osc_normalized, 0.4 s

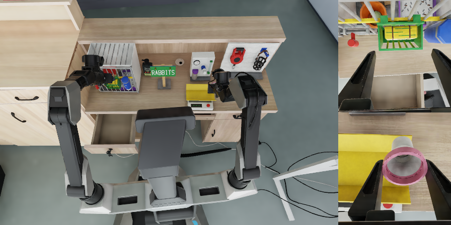R 477 -316 126, 70 -5 -71, -7 -100 0, 46. L 520 259 221, 59 -8 -80, -13 -99 1, 67. Camera -109 -16 997, 46 -3 -89, -10 -100 -2

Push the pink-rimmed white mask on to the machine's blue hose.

[0.089, 0.156, 0.098, -0.012, -0.448, 0.016, 1.00, 0.000, 0.000, 0.000, 0.000, 0.000, 0.000, -0.27]
